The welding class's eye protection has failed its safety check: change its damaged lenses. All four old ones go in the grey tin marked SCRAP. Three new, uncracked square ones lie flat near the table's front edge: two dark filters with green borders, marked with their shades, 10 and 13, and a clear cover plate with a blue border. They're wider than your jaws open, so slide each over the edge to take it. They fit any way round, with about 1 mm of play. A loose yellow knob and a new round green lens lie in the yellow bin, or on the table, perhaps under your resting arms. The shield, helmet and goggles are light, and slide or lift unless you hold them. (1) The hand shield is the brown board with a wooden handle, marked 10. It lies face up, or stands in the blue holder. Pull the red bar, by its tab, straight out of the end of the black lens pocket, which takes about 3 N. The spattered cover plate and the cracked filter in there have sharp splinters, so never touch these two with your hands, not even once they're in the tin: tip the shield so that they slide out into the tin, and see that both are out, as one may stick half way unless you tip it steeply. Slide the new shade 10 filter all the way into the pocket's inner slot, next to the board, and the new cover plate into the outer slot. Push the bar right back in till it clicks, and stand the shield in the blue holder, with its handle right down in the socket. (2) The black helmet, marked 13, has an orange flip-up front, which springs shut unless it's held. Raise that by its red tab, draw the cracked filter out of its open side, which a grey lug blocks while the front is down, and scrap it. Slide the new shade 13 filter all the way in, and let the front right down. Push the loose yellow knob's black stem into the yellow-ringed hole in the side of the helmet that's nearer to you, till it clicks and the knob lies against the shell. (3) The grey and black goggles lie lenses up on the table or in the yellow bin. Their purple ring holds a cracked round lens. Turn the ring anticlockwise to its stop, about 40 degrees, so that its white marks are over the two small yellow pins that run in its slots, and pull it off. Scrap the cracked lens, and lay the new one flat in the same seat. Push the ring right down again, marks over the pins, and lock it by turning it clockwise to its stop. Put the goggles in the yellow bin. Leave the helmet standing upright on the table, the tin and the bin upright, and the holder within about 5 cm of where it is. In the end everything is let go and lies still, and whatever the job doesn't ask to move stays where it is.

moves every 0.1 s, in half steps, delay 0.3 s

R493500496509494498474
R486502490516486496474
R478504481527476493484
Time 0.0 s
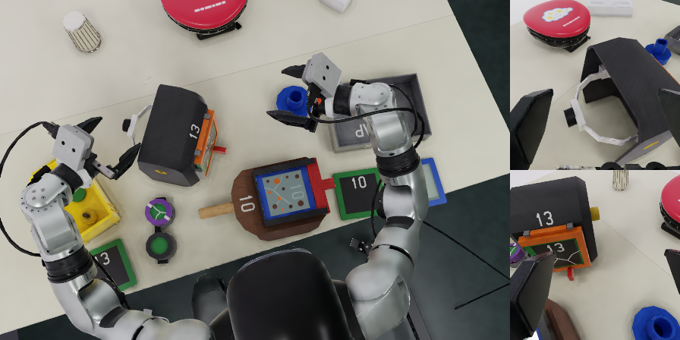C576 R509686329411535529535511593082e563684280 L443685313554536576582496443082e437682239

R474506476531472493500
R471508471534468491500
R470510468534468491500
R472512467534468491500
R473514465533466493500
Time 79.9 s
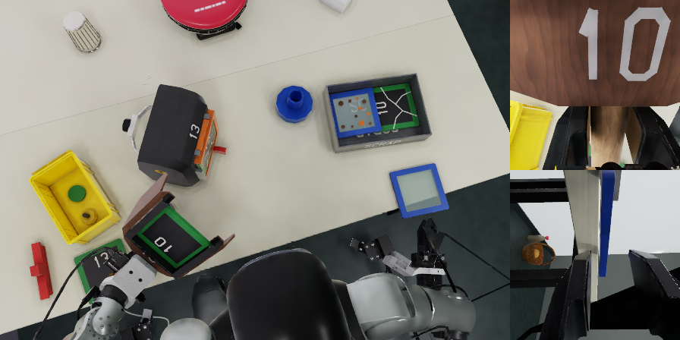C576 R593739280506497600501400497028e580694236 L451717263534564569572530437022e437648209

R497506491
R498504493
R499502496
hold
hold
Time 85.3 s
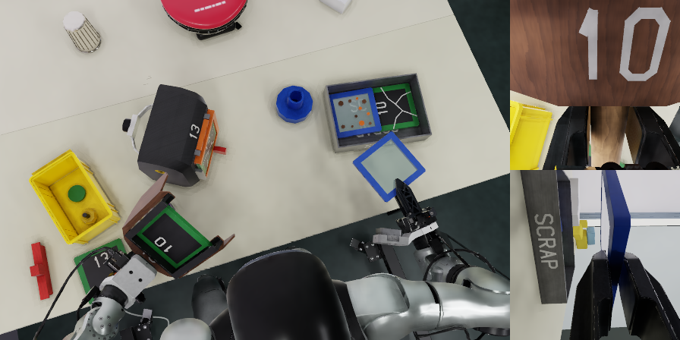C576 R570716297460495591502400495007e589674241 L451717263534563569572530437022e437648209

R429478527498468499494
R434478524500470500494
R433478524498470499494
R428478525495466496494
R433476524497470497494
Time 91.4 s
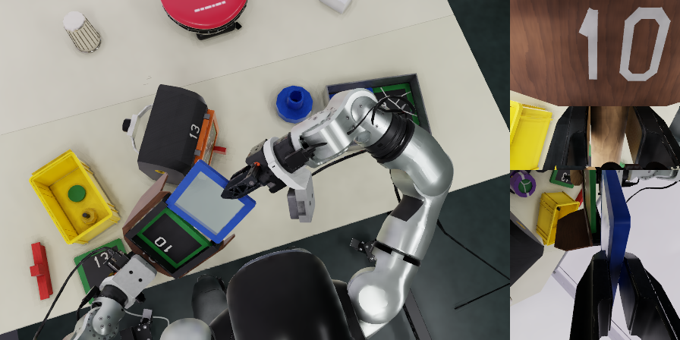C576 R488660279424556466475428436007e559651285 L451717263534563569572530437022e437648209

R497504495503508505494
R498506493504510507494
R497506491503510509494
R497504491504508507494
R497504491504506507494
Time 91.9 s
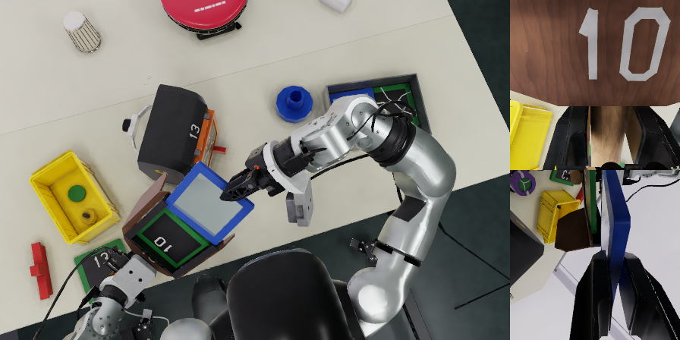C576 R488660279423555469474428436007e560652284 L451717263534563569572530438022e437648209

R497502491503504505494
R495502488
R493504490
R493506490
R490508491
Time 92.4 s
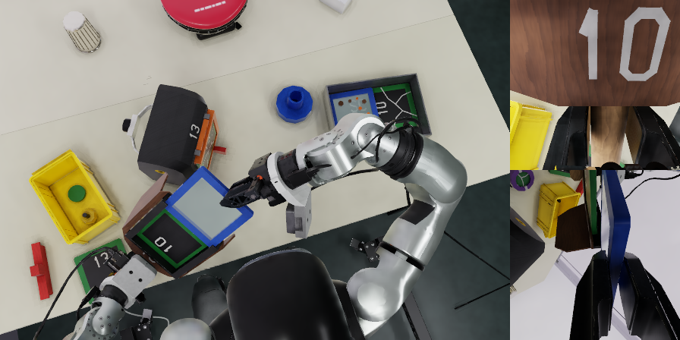C576 R488662277419553474474428436007e564653283 L451716263534563569572529437022e437648209

R488508490
R486506490504500499494
R486504490510502495494
R489504488513506491494
R489504488514506487494
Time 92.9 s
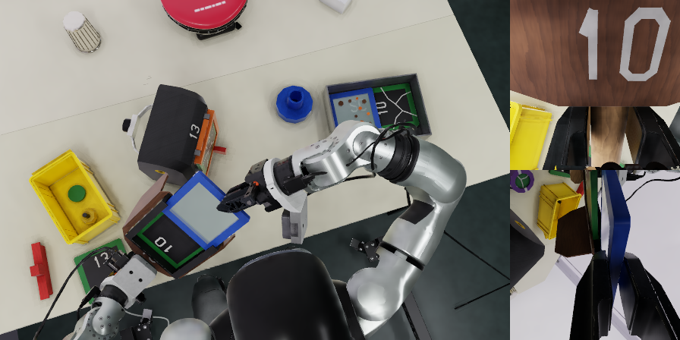C576 R486664275419553475473429435007e564654283 L451716263534563569572529437022e437648209

R494504492507504492494
R497504497
R499504498
hold
R495510496
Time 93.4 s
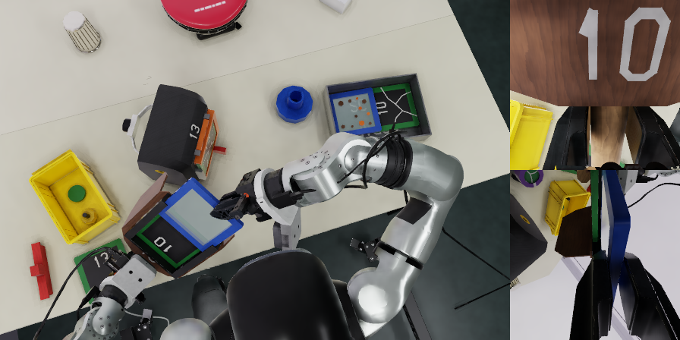C576 R484664274421559482468436430007e562651283 L451717263534563569572530438022e437648209

R491514495
R479526492
R472534490
R470536487
R474532488
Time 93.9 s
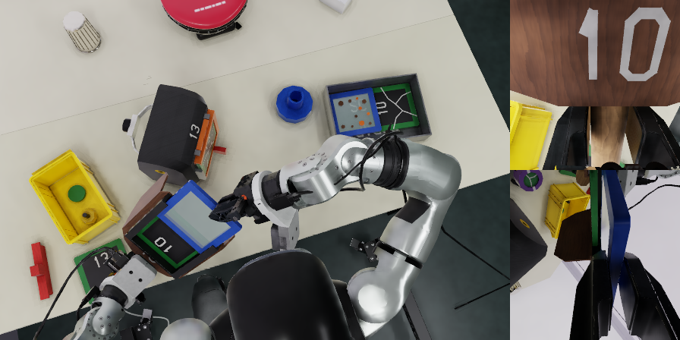C576 R483665273422559482467435431007e561652284 L451717263534564569572529437022e437648209

R478528491
R485518495
R488514497
R488514497
R487514494
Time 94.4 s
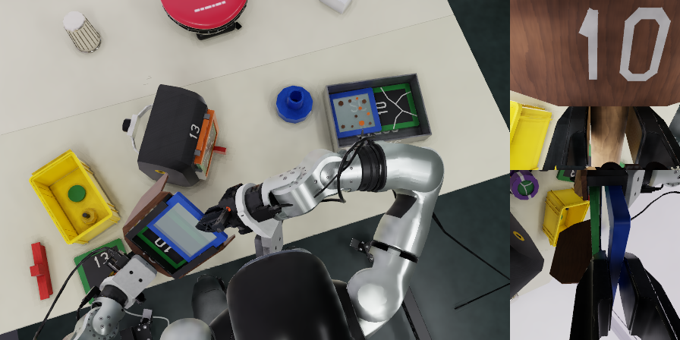C576 R478672270422559481467435431007e557655286 L451717263534564569572530437022e437648209

R489514495
R488514497
R488514497
R490510497
R496506499
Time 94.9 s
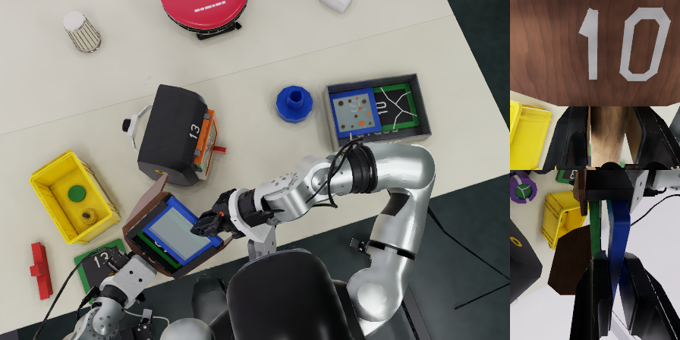C576 R475675268422559481467435432007e554656287 L451717263534564569572530437022e437648209

hold
hold
hold
R500502500502500501514
R500500500500500500514
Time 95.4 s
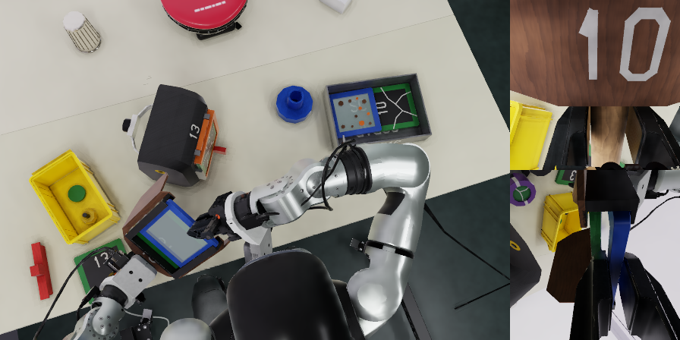C576 R474676268422559481467435432007e553657288 L451717263534564569572530437022e437648209

R499500502500500500511
hold
hold
hold
hold
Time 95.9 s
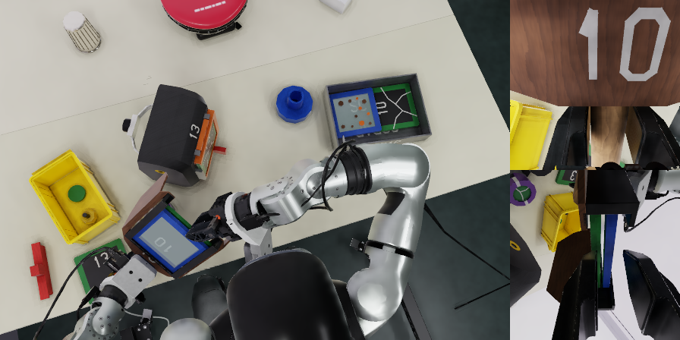C576 R474676268422560481467435431019e553657288 L451717263534564569572530437022e437648209

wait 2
R504496501
R508492502
R520478510
R529466515
R541476531501502498537
R550490544499502496537
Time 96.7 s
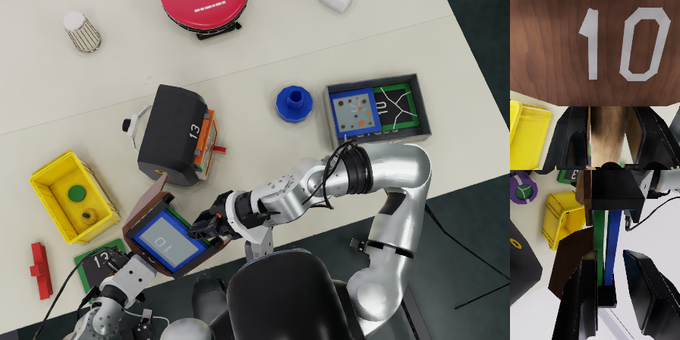C576 R475676269422560482467436431019e554657287 L451717263534564569572530437022e437648209

R555510554500504492524
R555522556499504489506
R551528553501504490500
R552532557501506488500
R555532556501506488500
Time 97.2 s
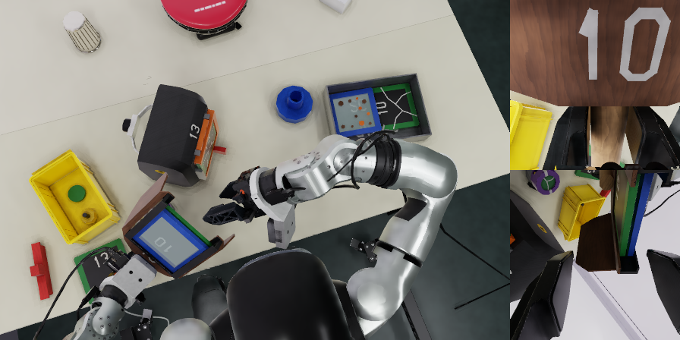C576 R484674278423562485463437432055e562655284 L451717263534564569572530437022e437648209

R555534556501504488500
R555536554502504486500
R555536554502506486500 L500498500
R557536554503506484500 L502496501
R559536555503508484500 L506484502
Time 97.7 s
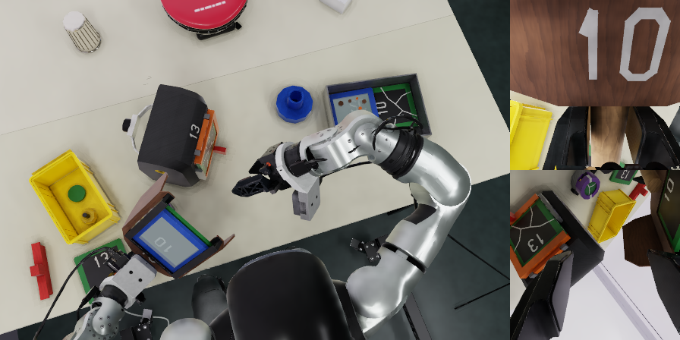C576 R496681290429569488454441434055e567657282 L451717263534564569572530437022e437648209

R559534555501506484500 L509474505502502501490
R559534553501506484500 L508468507
R559532553499506483500 L513462520508506500490
R565530555499508481500 L513454533513510500490
R566528553499510481500 L515452540516512501490
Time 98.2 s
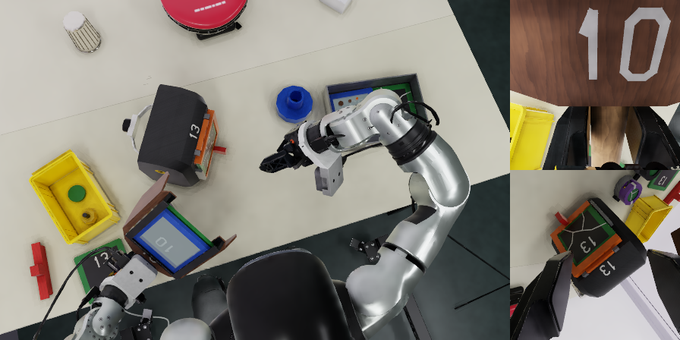C576 R507690301437577491445447436055e567660282 L452714263535563569572530437022e438646208

R573528555501510475500 L519454543515516505490
R574532553499510475500 L525456543513520506490
R580532555500510471500 L526458545512524508490
R556526537502508480500 L541462545505528512490
R532516518501504488500 L553464545499530516490
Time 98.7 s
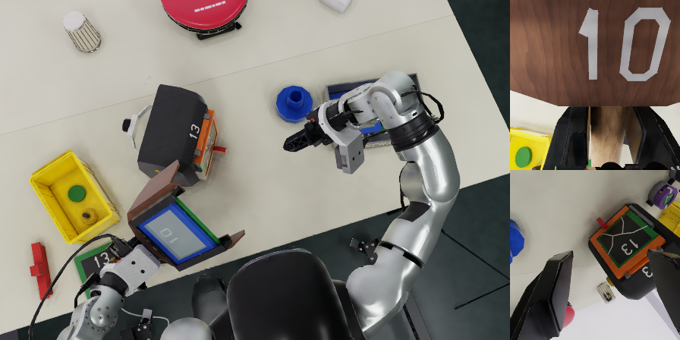C576 R519696312445583492436452440055e564659284 L456705270541557571565537433022e439645207

R510506503e501484496 L542474533497520516490
R506500502e499480496 L550488523489516516490
L558500515480514517490
R502504499 L555500512481512513490
L545518495475504515490
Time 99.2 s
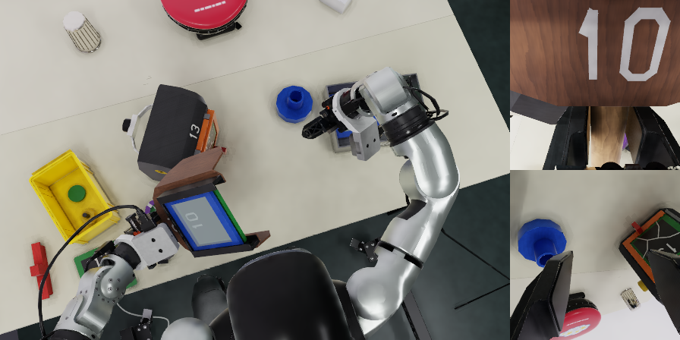C576 R527699318454588495429460442055e563656284 L465698278549560563547543423022e437647210

L542538483468500518490
L532532484475500515490
Re497480497 L514540479473498519490
Re497478495 L507550477470496523490
R502504499 L518560474464502525490e505546604
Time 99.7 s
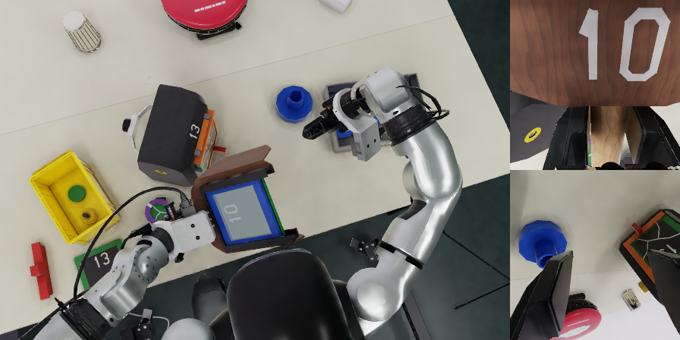C576 R528700318454589494429459442055e563655284 L479701277549574546535531412022e433653221

R503510497 L510564474462500529490e517548605
L501558490466500532490
R498496501 L497550503469500535490
R498496501 L500542521470500537490
L501534532470500539490
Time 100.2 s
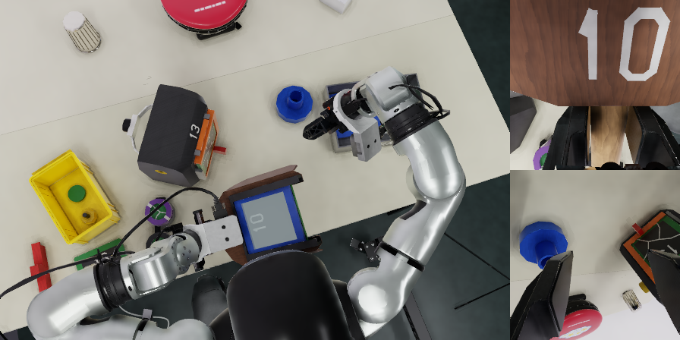C576 R528700318454589494429459443055e563652283 L485713271539589523528513405022e435660241

Re497484497 L505518556475496541490
Re497484497 L505506568479492542490e602456578
L505508568489488536490e592456556
R505506497 L500516556494488527490
L497534532498490514490
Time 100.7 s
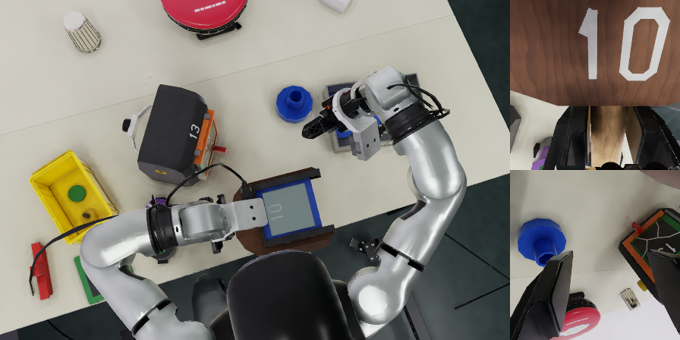C576 R527699318454589495429460442055e562651283 L489721275515599501523497403022e449664261

L495534526504494507490
L495528517505496504490
L498522514e512500503
L500516515506500502490e510494503
L499514512
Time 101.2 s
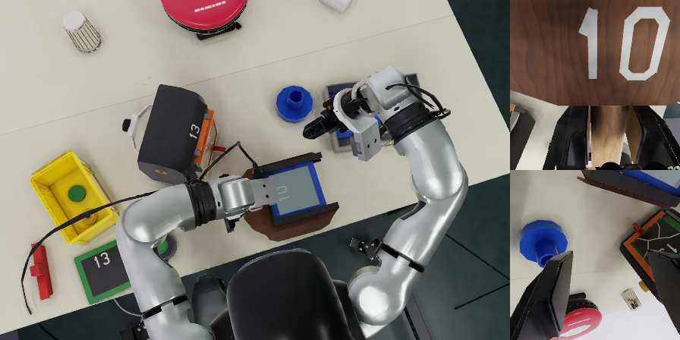C576 R528700318454589495429460443055e562650283 L489728282500600495528495404022e461662269

L501512511
L501506511
L499506510
L499506512
L500508513
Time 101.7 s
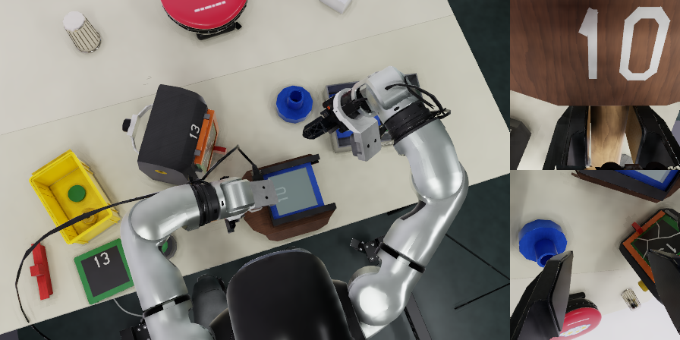C576 R528699318454589495429460442055e562650283 L489733282500600495529495404022e462664269

L501504511
L498502508
L496498505501500502535
L497498503501500502535
L497498503501500502529
